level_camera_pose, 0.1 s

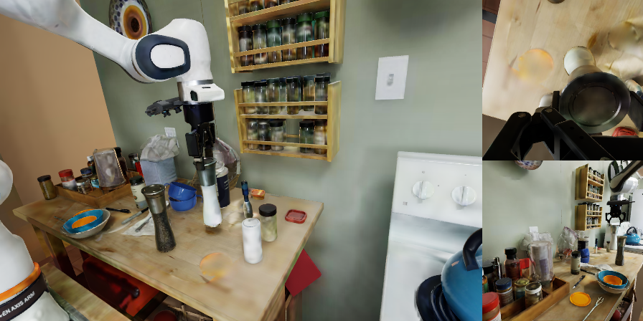R -118 217 643, -3 100 0, 22 1 98, 68. Camera 467, -3 32 95, 100 9 0
R471554411497600500522501598068

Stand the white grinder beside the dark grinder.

R452558397499600500523500597029
